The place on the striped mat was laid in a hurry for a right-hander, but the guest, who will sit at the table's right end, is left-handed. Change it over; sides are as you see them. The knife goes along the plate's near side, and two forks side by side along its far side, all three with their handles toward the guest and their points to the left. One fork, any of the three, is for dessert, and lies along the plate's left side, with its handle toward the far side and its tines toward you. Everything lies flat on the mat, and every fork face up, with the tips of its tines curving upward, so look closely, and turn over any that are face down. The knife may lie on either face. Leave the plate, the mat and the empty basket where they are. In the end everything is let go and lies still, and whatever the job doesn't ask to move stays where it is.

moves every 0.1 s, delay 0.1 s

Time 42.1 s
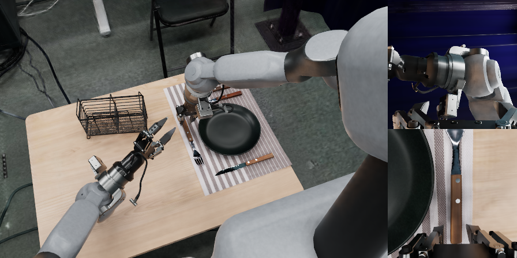C558 R493759418480597512407485465029e578643380 L487709385569467565481406473087e424677264

hold
hold
R501487500
R502474500499501500500
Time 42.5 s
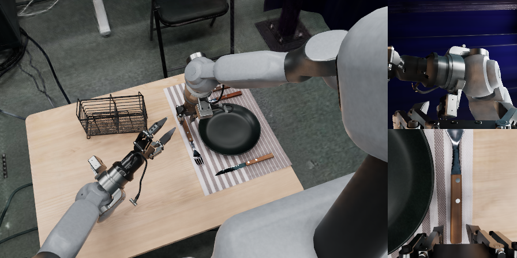C558 R493758417480597512407486465029e579642380 L487709385569467565481406473087e424677264

R513466502495508502500
R526466501491514504500
R540473504488519504511e550494504
R542478501487522505511e552499501
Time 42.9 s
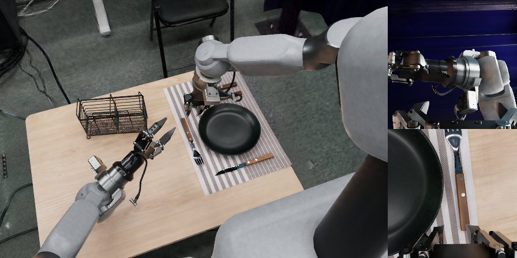C558 R501746418479598506404480481031e589636382 L487709385569467565481406473087e424677264

R544484500486523506520
R545487499485522505515
R545486501485523505522
R545486501485523505515
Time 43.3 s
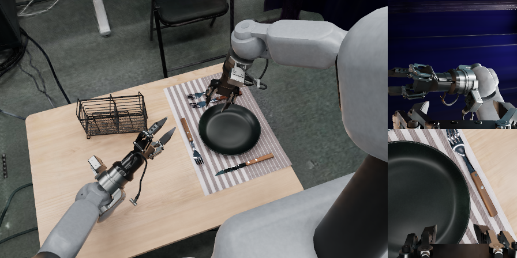C558 R519738419471596494406473518053e610636380 L487709385569467565481406473087e424677264

R547486501485523505521
R545486501486524505514e546507483
R546486501486524504517e545508481
R545486499485523505511
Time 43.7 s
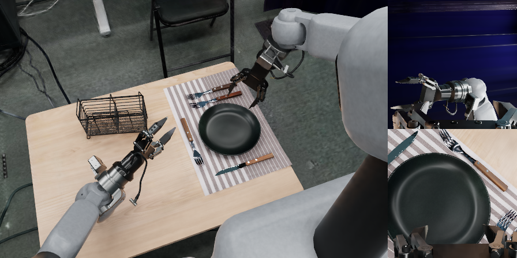C558 R538732419461591486420474554077e629636375 L487709385569467565481406473087e424677264

R545486501485523505509
R547487502485524505500
R545487503486523505500
R545487503486522504500
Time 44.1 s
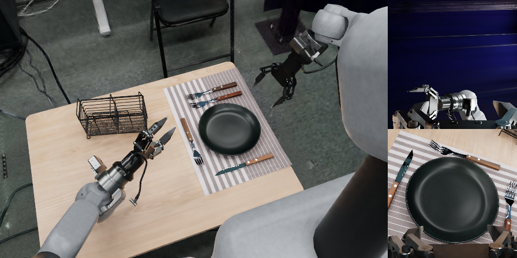C558 R556726419448584482445484582087e644637366 L487709385569467565481406473087e424677264

R537489503488519504500
R532492503491516503500
R523495501493511502500
R516496500495508501500
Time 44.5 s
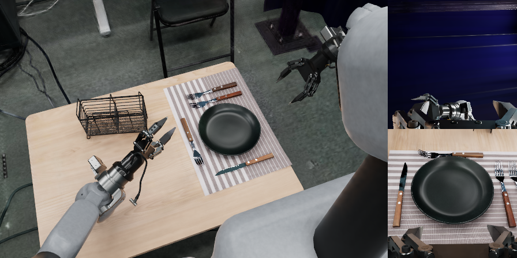C558 R570721420440578484468495595087e653636359 L487709385569467565481406473087e424677264

R507498500497504501500
R503500499
hold
hold
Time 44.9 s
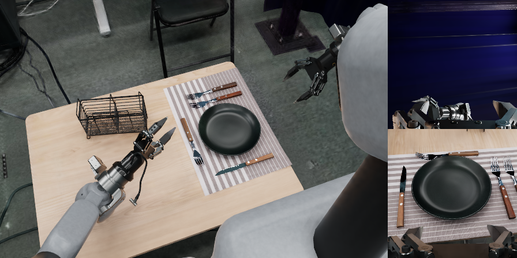C558 R573720420438577484473498596087e655636357 L487709385569467565481406473087e423676264

hold
L499501498502500505500
L499502497504500510500
L498503494507499518500
L498503492510499523500
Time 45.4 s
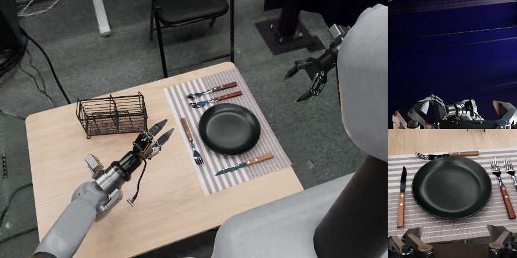C558 R573720420438577484473498596087e655636357 L486710384572472564492405469087e422674263

L497502491512499526500
L497502491513499527500
L497501490514499527500
L497502490515499527500
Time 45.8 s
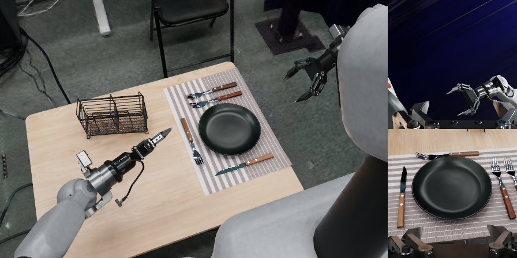C558 R573720420438577484473498596087e655636357 L484713381578490562527416453087e418666258

L498502490515499527500
L498501490516499526500
L498501489517499525500
L499502489517500524500e499489481
